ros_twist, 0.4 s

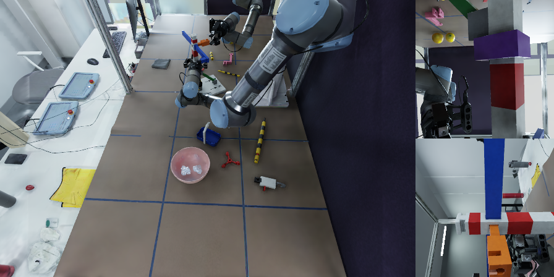R 393 -83 350, 49 87 0, 0 0 -100, 44. L 475 -4 286, -5 -100 0, 100 -5 -1, 57. Camera 360 1117 1016, 3 -58 -82, -100 -4 -2

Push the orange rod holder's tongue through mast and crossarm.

right_twist: {linear: {x: -0.006, y: 0.006, z: -0.001}, angular: {x: -0.02, y: -0.01, z: -0.73}}
right_gripper: {position: 0.045}
left_twist: {linear: {x: 0.000, y: 0.000, z: 0.000}, angular: {x: 0.00, y: 0.00, z: 0.00}}
left_gripper: {position: 0.057}
